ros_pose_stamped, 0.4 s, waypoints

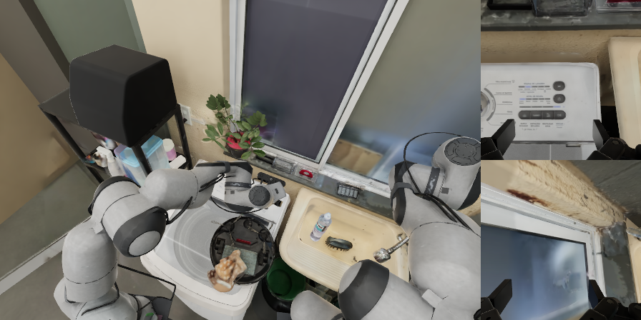R 511 -738 687, 45 -54 -71, -68 30 -67, 88. L 512 -158 355, 49 -17 -86, -34 -94 0, 88. Camera -51 -57 1315, 63 4 -78, 10 -99 3
right_pose: {position: {x: 0.5106, y: -0.7377, z: 0.6870}, orientation: {x: -0.456, y: 0.803, z: -0.377, w: 0.069}}
right_gripper: {position: 0.0884}
left_pose: {position: {x: 0.5121, y: -0.1580, z: 0.3546}, orientation: {x: 0.949, y: -0.164, z: 0.265, w: 0.043}}
left_gripper: {position: 0.0884}

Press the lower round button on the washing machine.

right_pose: {position: {x: 0.5106, y: -0.7377, z: 0.6870}, orientation: {x: -0.457, y: 0.803, z: -0.377, w: 0.069}}
left_pose: {position: {x: 0.5116, y: -0.1585, z: 0.3542}, orientation: {x: 0.949, y: -0.164, z: 0.264, w: 0.043}}
